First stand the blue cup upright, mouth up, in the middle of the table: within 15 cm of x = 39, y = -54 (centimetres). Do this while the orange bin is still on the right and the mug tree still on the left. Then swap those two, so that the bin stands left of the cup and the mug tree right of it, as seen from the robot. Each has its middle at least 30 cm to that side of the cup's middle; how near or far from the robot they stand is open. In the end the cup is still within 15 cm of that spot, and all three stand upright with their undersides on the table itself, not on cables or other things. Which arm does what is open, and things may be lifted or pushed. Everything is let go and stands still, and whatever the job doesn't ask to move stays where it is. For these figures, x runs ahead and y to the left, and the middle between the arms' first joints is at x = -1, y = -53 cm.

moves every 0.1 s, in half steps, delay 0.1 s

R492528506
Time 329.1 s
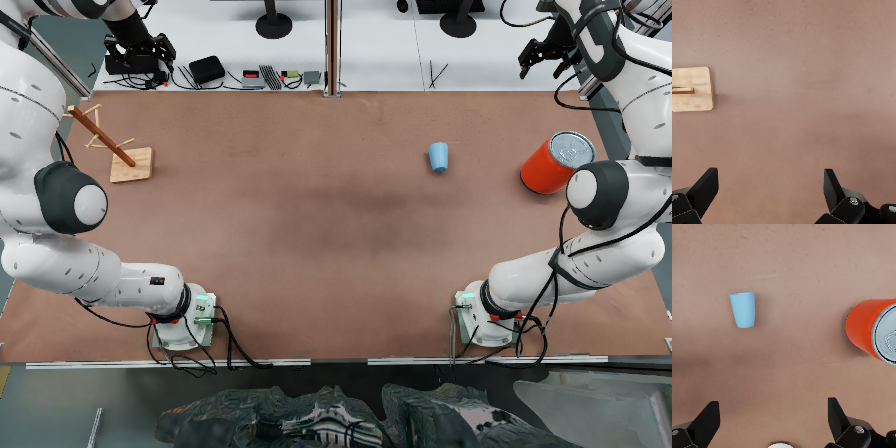C568 R642669426503600493600497498089e635626316 L379667430496600504600504509088e372625312

R484556514496500500500
R480572518
R474586522494500500500
R470592524
R472582520496502502500
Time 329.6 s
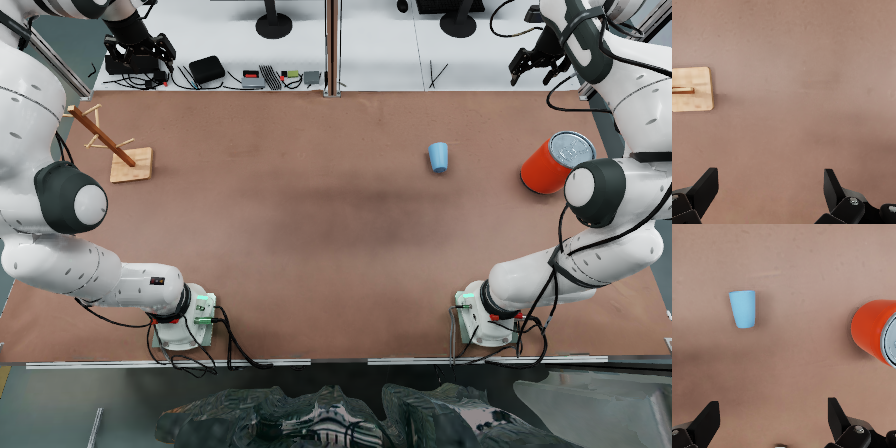C568 R640680429503599490600497500089e635627318 L379667430496600504600504509088e372625312

R470584518496502502500
R470584518494504502500
R470576518496504502500
R468580520496504502500
R466582522494504502500
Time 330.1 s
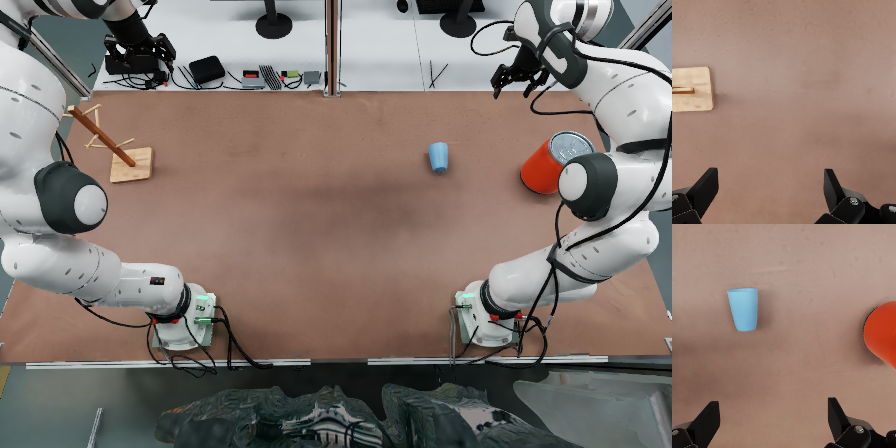C568 R636696432504599486600496501089e634629323 L379667430496600504600504509088e372625312

R468576518494504504500
R466580520494504504500
R466584522494504504500
R468578522494504504500
R466580522494504504500
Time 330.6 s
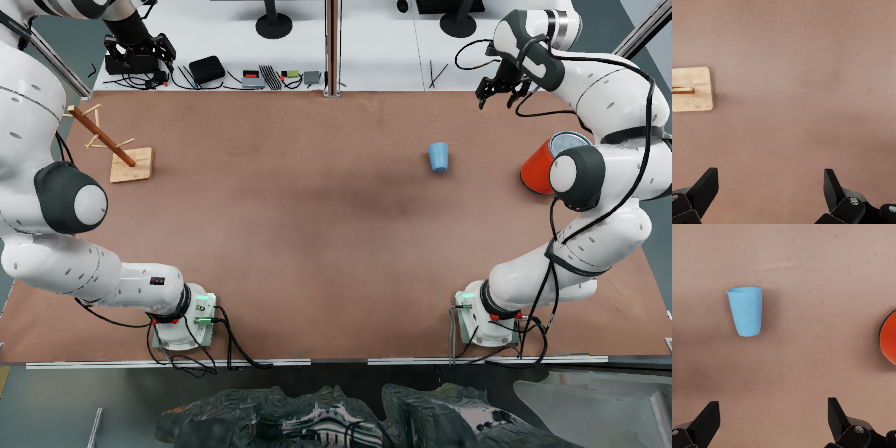C568 R632711436503598481600497502089e633632330 L379667430496600504600504509088e372625312

R466584524494504504500
R466576522494504504500
R466578524494504502500
R464580526494504502500
R466572526494504502500
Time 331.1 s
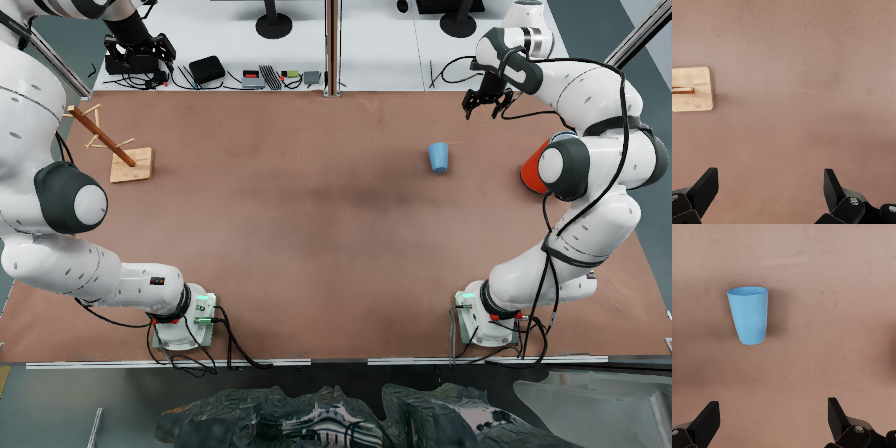C568 R628727438503597476600497503089e632637338 L379667430496600504600504509088e372625312

R466576530494506504500
R466578534494506504500
R468572534496506504500
R466576536496504502500
R464578536494504502500
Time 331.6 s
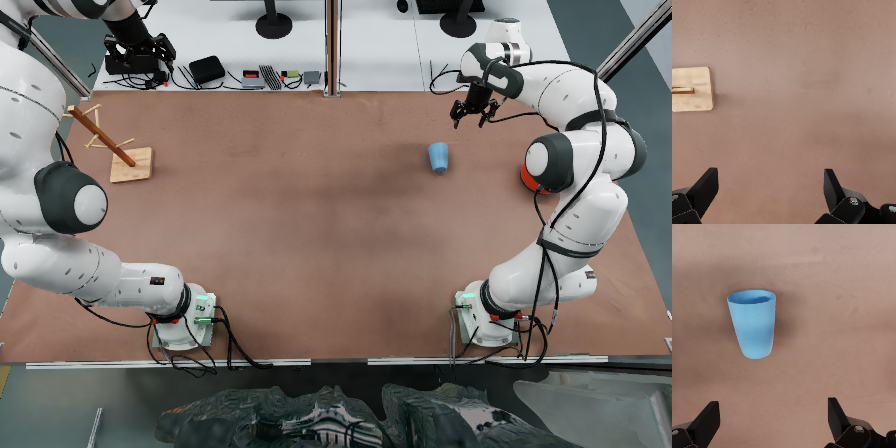C568 R624743441503596471600498503089e631643346 L379667430496600504600504509088e372625312

R464570536494504502500
R464576538496506504500
R466576538496506504500
R468572536496506504500
R474548530498506502500
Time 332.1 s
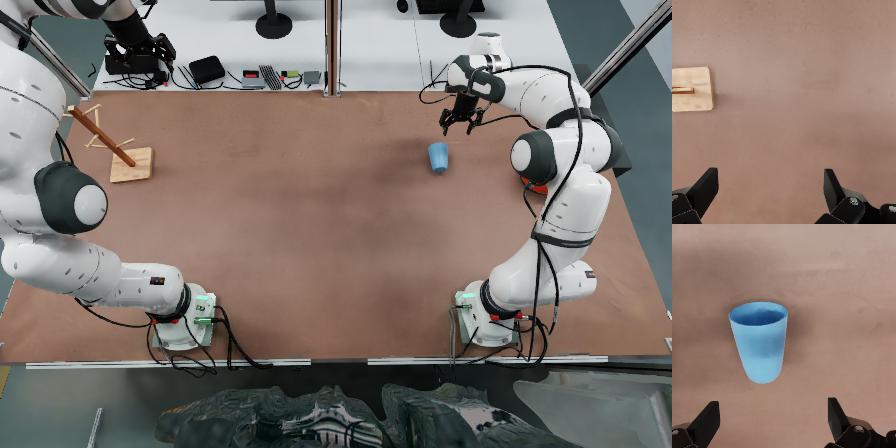C568 R619758445502594467600499503089e629651354 L379667430496600504600504509088e372625312

R474540528
R474530526500504502500
R476526524
R478524522
R480524520
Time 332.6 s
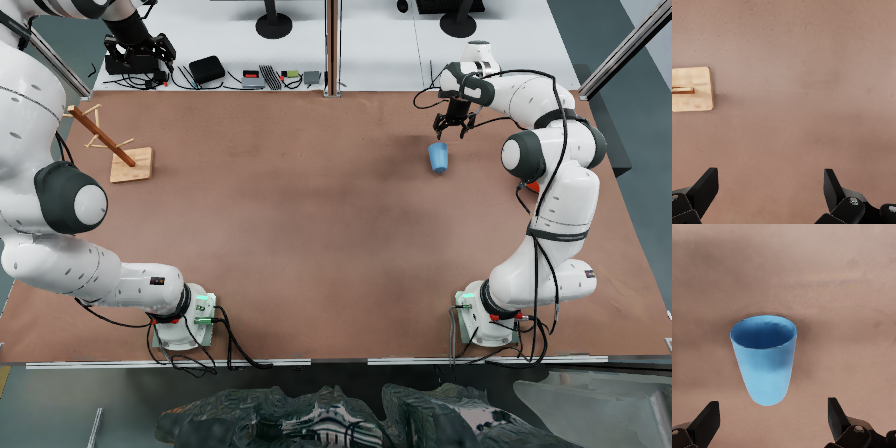C568 R617765447502594466600499504089e628657359 L379667430496600504600504509088e372625312

R482522518500506502500
R482518518500506502500
R482516518500506502500
R482516518500506502500
R482512516500506502500
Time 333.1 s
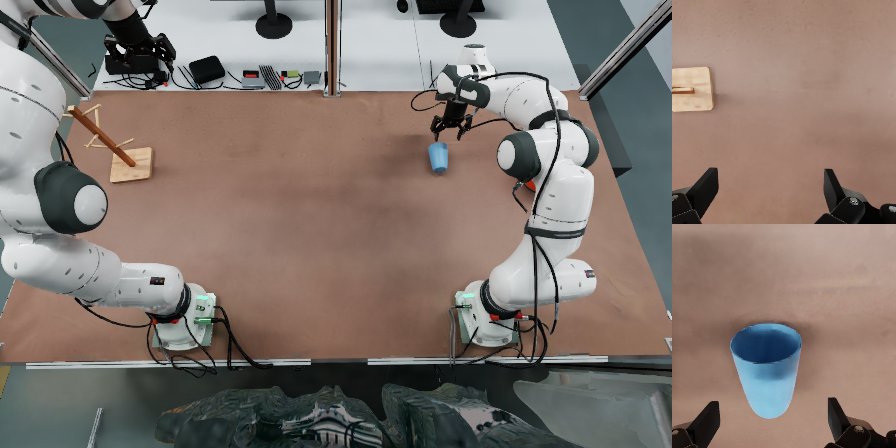C568 R616769448502594465600499504089e628661361 L379667430496600504600504509088e372625312

R484508514500506502500
R484502512500506502500
R486498510500506502500
R486496508500506502500
R486496508500506502500
